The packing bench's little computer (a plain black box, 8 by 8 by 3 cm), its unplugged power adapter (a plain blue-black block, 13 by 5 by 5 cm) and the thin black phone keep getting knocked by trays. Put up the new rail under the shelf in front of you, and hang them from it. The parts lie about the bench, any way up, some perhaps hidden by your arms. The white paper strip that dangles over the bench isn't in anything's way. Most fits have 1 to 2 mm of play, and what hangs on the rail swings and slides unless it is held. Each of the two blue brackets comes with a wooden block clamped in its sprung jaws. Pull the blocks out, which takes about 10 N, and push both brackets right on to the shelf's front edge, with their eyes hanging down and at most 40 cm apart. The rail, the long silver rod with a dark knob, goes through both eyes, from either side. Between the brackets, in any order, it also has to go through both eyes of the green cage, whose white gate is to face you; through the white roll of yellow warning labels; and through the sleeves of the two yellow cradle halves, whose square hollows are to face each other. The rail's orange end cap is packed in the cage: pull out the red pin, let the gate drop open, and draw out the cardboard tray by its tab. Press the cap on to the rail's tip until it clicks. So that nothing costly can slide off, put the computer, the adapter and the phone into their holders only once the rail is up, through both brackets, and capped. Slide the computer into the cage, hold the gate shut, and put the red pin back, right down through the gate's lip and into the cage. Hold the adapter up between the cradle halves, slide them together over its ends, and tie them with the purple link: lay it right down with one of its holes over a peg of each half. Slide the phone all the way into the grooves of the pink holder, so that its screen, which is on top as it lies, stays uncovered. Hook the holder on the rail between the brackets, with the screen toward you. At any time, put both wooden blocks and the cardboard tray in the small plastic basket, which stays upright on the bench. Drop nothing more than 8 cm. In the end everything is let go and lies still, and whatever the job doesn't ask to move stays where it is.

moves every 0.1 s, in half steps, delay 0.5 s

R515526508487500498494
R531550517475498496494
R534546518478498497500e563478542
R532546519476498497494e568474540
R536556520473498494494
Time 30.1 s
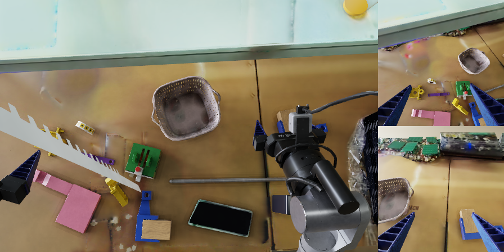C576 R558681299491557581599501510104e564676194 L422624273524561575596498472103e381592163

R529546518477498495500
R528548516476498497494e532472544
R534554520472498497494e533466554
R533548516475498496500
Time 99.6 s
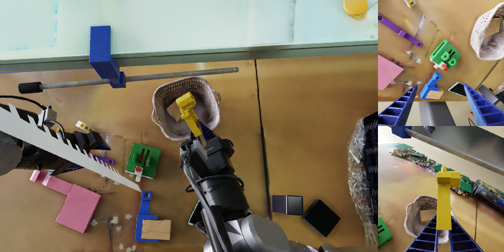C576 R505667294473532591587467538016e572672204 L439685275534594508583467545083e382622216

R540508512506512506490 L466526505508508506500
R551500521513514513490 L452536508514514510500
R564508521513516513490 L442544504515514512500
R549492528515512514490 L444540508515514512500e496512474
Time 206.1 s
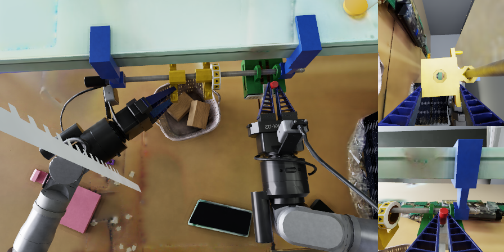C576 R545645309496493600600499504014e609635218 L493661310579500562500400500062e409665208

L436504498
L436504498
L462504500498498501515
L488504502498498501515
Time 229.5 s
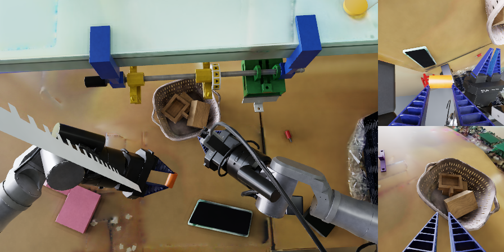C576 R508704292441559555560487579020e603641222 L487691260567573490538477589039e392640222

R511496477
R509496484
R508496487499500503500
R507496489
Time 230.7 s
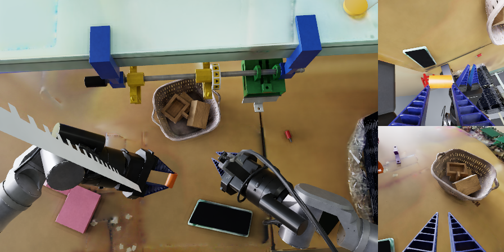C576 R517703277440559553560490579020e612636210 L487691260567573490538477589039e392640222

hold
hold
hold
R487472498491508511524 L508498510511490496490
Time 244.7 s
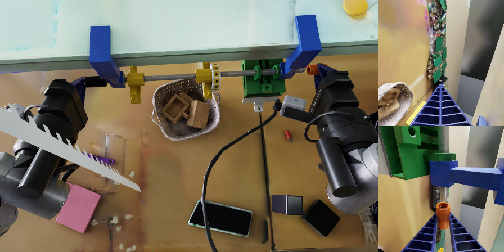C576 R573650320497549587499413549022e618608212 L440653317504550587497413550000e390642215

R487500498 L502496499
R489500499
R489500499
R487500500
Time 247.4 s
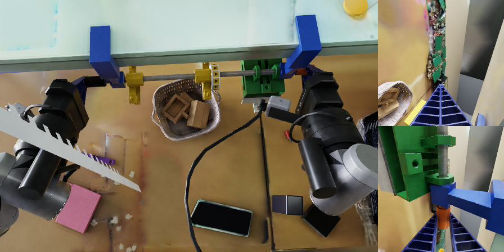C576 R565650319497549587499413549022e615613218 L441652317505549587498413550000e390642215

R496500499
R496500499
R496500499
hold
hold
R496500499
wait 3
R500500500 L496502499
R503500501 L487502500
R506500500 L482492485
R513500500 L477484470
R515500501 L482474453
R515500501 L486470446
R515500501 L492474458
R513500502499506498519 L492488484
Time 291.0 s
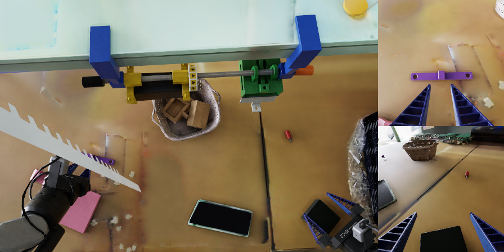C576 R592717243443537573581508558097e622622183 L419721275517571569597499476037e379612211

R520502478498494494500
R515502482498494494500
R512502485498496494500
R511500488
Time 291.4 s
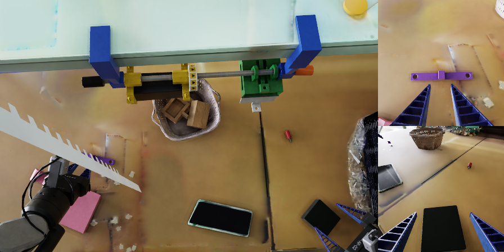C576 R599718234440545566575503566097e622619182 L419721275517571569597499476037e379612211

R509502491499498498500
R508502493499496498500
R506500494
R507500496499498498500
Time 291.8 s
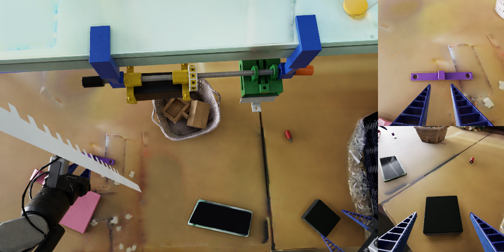C576 R603719229439549563572501569097e622618182 L419721275517571569597499476037e379612211

R506502494
R505500496
hold
hold
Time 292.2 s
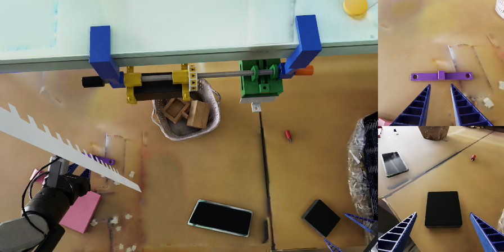C576 R605719227439550561571501570097e622618182 L419721275517571569597499476037e379612211

hold
hold
R498528507 L506520519
R496558512 L513540538
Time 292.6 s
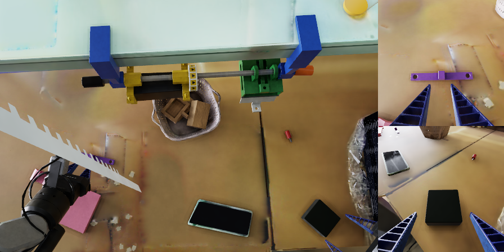C576 R605719226439551560570500571097e622619182 L419721275517571569597499476037e379613211

R491554516 L511536540
R492538515 L505528534
R495520510499500498460 L502516518501500502464
R497506503499500498460 L500504506501500502464
R499500503500500500460 L498500501500500500479
R499500503500500500460 L499500498500500500488
R499500503500500500460 L499500498500500500488
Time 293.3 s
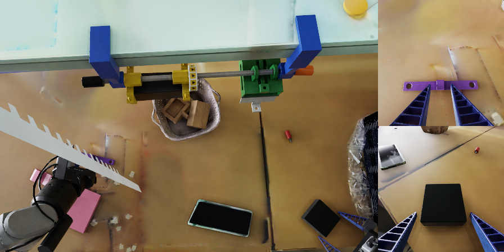C576 R604728228439551561570500571097e620627182 L421728281517571569597499476037e381619215

R499500503500500500460 L499500498500500500488
R492476509 L501484496
R484454516 L501468496
R472444530 L503458489
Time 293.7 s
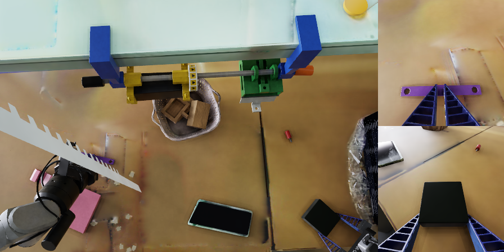C576 R604730228439552560570500571077e620628182 L421729283517570569597500476013e382620216

R460444539 L502456480
R473464526 L504474486
R487486511 L503492495
R497498503
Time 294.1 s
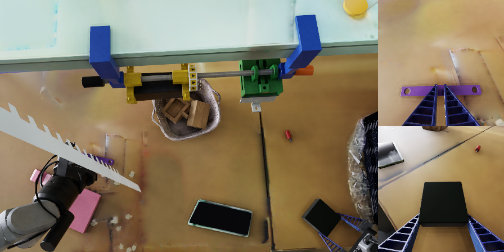C576 R603727229440553560570500571077e621624183 L421727283517570569597500477013e381619216

R497500503
R497500503
R499498503
R499498503
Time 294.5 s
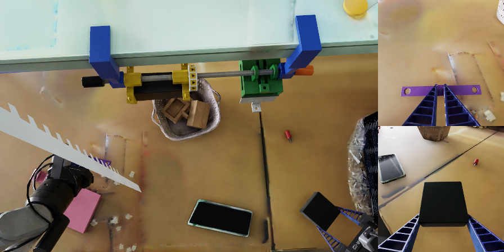C576 R598719234439552560570500571077e623614185 L421720281517570569597500477014e380613214

R499498503
R499498503
R499498503
R499498503
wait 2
R474504517503508501490 L529492499500496500490
R447508530501516504490 L558484497500494500490
R430508530501518508490 L579480497499494498490
R432508531500520506490 L571478497499494498490
R432508531500520506490 L573474499499494498490
R430506532501518508490 L570474500500494500490
R433504533500518506490 L570464502501494497490e520526527
R434500535499520504490 L562456503501494497490e521518525
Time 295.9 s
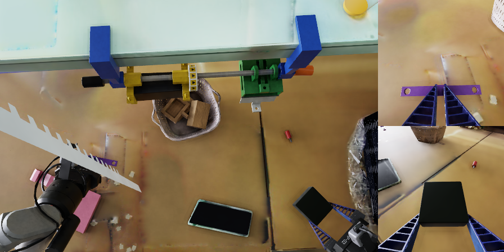C576 R592720238444551565576500565077e623615184 L428718280514571570598500480014e381615217

R434496535497520505490 L559454501501494497490
R436486536494518502490 L556448503502496499490
R440478541492516501490 L552444504500496500490
R439472544492516503490 L549442507499496498490
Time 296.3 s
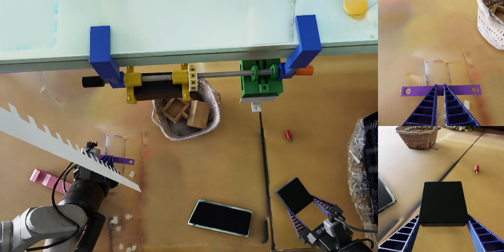C576 R581721244451549572584502555077e622618182 L440714280511571570599500485014e385618223

R437454552487516498490 L556426509501496497490
R437434563479516494490 L559410508502494499490
R438418567473514490490e501480611 L563402511504496499490
R436406568467512490490e492480627 L559402514504496499490
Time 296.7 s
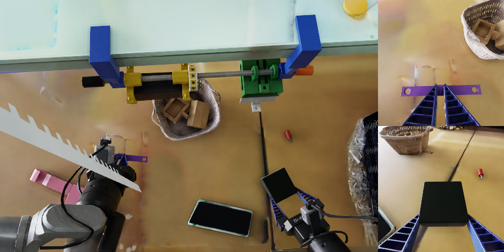C576 R568721253464552578592503540077e621624179 L453704279507571570600500490014e391620230

R439392565468510487490e482478630 L556404522502494499490
R442380561470508487490e472478632 L554402528501494497490
R445368556478506491490e468474620 L546402544504492499490e551424527
R453362554487506492490e464470607 L542406551504494499490e546416518
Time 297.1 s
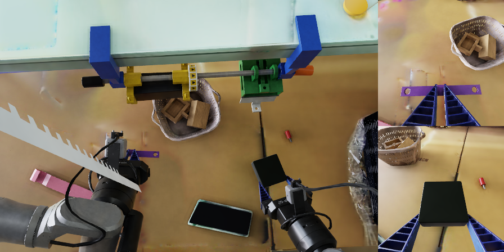C576 R560714263476560576596504526077e621626187 L463689280503572570600501495014e399617239

R465362547499506496490e470466580 L534412565502494499490
R480374540508508499490 L527418573502492499490
R491388528509508501490 L524420578502492499490
R488386527511506503490 L523422577500494500490e534448501
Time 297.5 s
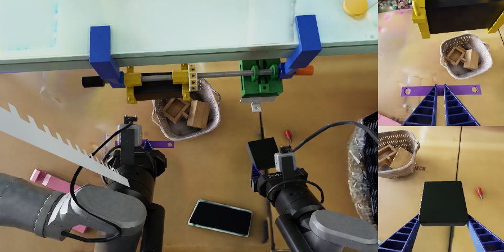C576 R553699273488575565599502516077e618623206 L473670284500572569600501499013e410609248

R494414521511506501490 L513454546e522458497
R495444516507504502490 L501484516
R497464509
R497468511504502501490
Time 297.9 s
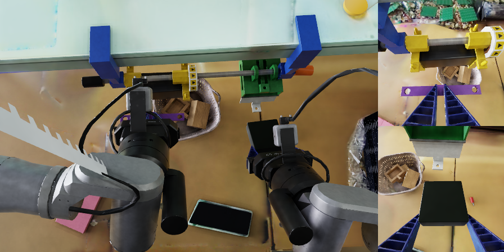C576 R548676280495578562600499510077e613617220 L479654295497571570600501502013e417597250

R499474509
R496480506503502501490 Le501484496
R498482507 Le503482495
R498486507e499476498
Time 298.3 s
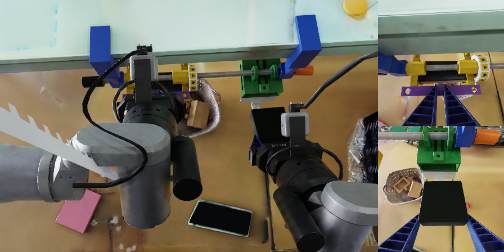C576 R547659283496575566600500506077e611610225 L482645305496571570600502504013e421590250

R498486507e501474497
R500488506503502501490
R497488505
R499490504
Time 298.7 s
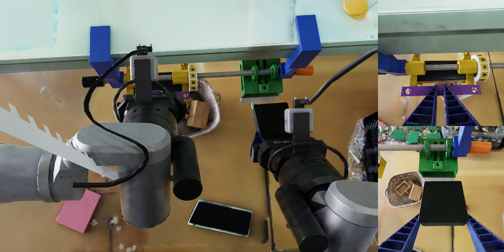C576 R547654284497574567600499504077e610608226 L482645305496572570600501505014e422588250

R499492504
R499496504 Le501490497
R497496503 Le501490497
R497496503
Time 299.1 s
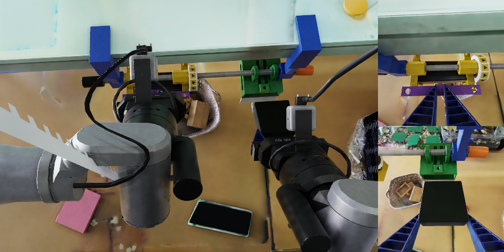C576 R547652285498574568600500504077e610605226 L482645305496571570600502505014e422587249

R497498503
R499498503
R499498503
R499498503
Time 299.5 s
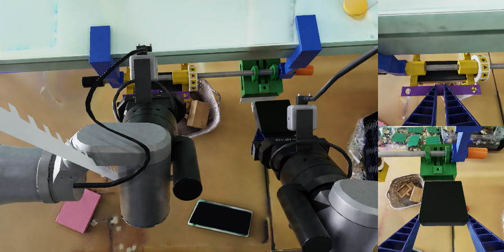C576 R547651285498573568600500504077e610604226 L482645305496571570600501505014e422587249

R499498503
R499498503
R499498503
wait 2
L504502505504500499490
L506504511506502498490
L506506504
L502504499
L501508497
L501512497
L501516497
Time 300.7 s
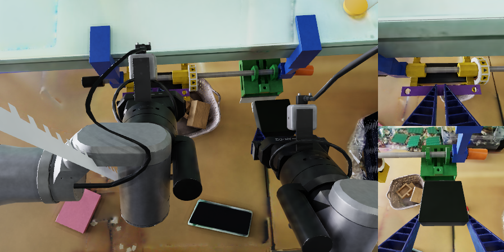C576 R547651285497573568600500504077e610604226 L482644306496570571600501506014e422586249

L503514497
L503510497
L503510497
L503512497
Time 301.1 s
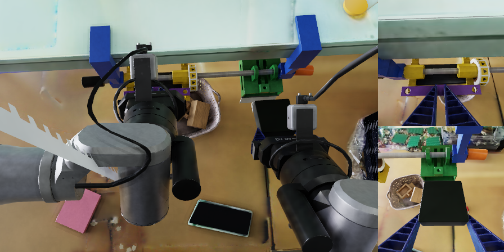C576 R547651285497573568600500504077e610604226 L483645307497569572600500505014e421587249

L503510497
L501510497
L501512497
L501510496
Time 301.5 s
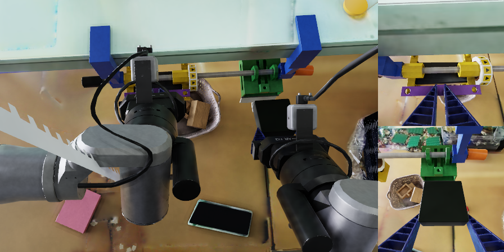C576 R547651285497573568600500504077e610604226 L483647307497570572600500505014e422588249

L501506496
L501504497
L501504497
L501504497
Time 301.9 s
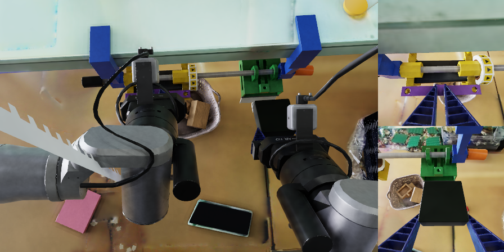C576 R547651285497573568600500504077e610604226 L483649307497569572600500504014e422589250

L501504497
L501504497
L501504497
hold
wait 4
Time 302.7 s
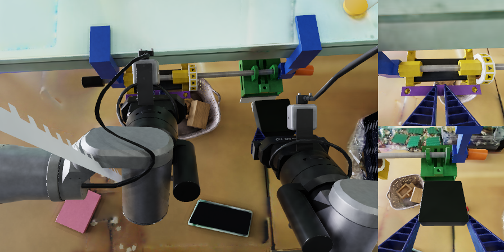C576 R547651285497573568600500504077e610604226 L483650306497570572600500504014e422589250

L500500500500500500514
L500500500500500500511
L500500500500500500508
hold
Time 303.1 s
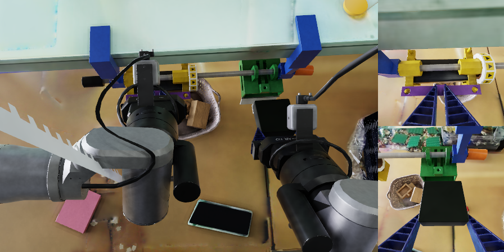C576 R547651285497573568600500504077e610604226 L483650306497570572600500504014e422589250

hold
hold
L501468470502502499500
L502436442506506498500
L503442465518518496510
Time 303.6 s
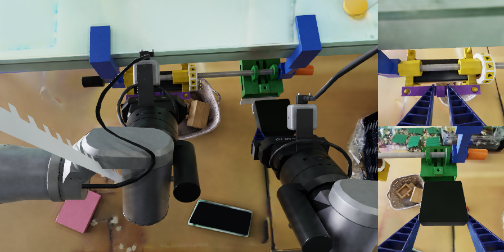C576 R547651285497573568600500504077e610604226 L483650306497570572600500504024e422589250

L501468496523526494510
L495488504522528495521
L493490504522528495516
L497494503523526499509
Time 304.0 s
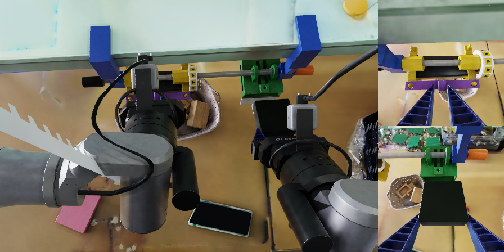C576 R547651285497573568600500504077e610604226 L483646302497569572600500503024e420588249

L503494503524526503500
L513498502524526509500
L515498501523522511500
L521500499523520513500
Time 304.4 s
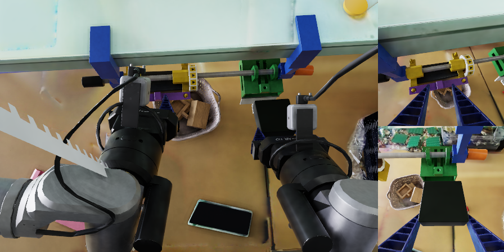C576 R547651285497573568600500504077e610604226 L483639300512558581599497487040e411586244

L522498501526520515500
L527504499525520517500
L528504501523518520500
L530502501524516522500
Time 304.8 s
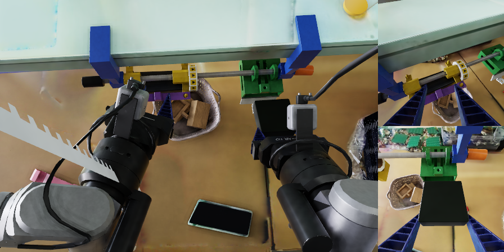C576 R547651285497573568600500504077e610604226 L485636302529540587594505466049e402590239

L528500503525516519500
L528504503525516519500
L528506503526514521500
L528508503526514521500
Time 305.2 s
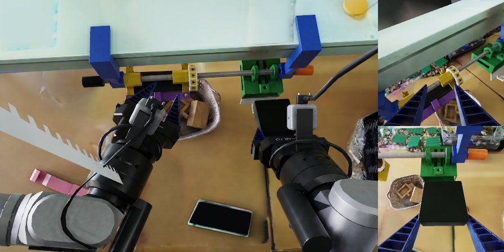C576 R547651285497573568600500504077e610604226 L491635302539527588586524455049e402594241

L527510506526514521500
L527514506524514522500
L527516506524514522500
L526520508526514521500
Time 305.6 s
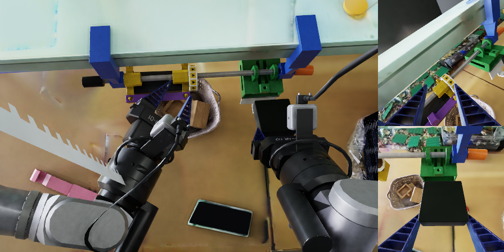C576 R547651285497573568600500504077e610604226 L498635302547516587575545451049e405598244

L524524509526512521500
L524526509527512523500
L526526508527512523500
L525532511527512523500e503544503
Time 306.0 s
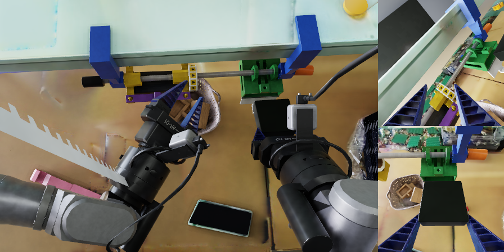C576 R547651285497573568600500504077e610604226 L504636302554508584563562454049e408601246

L525534511527512523500e500550500
L521536512526510521500
L525534511526510521500
L523540511527510523500
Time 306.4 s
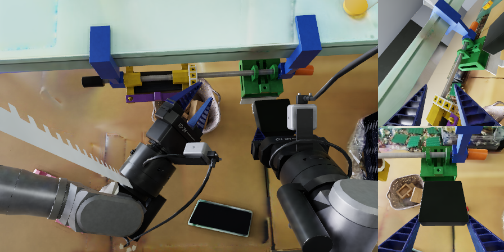C576 R547651285497573568600500504077e610604226 L511640303563499577545581464049e412606249

L523538511527510525500e506540498
L518536511524510522500e500544494
L515526512520508515500
L512522511517506513500
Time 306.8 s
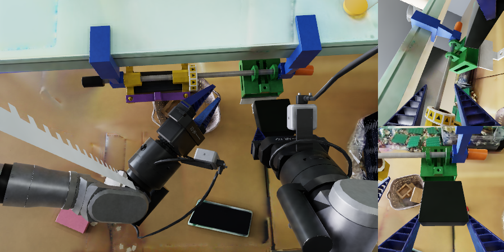C576 R547651285497573568600500504077e610604226 L517647304571495570528593478049e414613249

L506514506509502509500
L504512507507502508500e496522493
L508510506509504508500e493526492
L503510509508502506500
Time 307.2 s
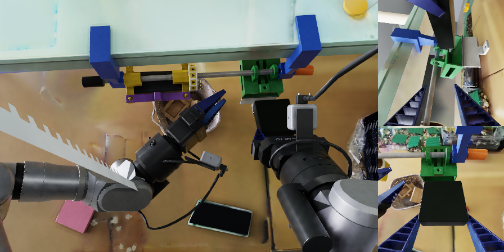C576 R547651285497573568600500504077e610604226 L522654305578494563512599494049e416620250

L504508507508502506500
L504508505506502504500
L504510505506502504500
L504510505506502506500
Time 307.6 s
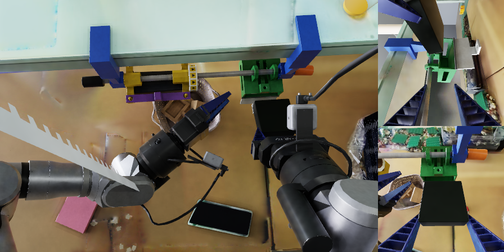C576 R547651285497573568600500504077e610604226 L524657305580495559505600502049e417623250

L504510505506500506500e496516495
L501504504e496514493
L497500505
L497496505
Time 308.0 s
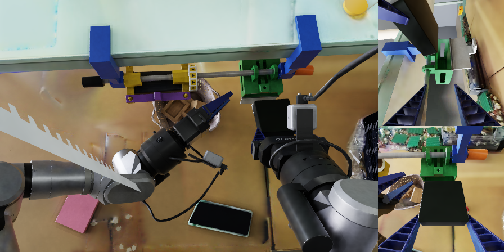C576 R547651285497573568600500504077e610604226 L525658306581495558502600506049e417625249

L497496505
L497496505
L497498505
L497498505
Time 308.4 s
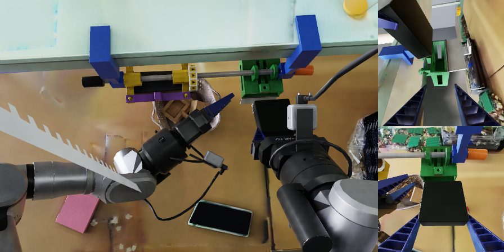C576 R547651285497573568600500504077e610604226 L526660306582496557499600509049e418627249

L499498503
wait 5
L520496516501502497500
L537496528
L539496527502502499500
L520498516
L515498514
L520500515
L522498514
L509500509
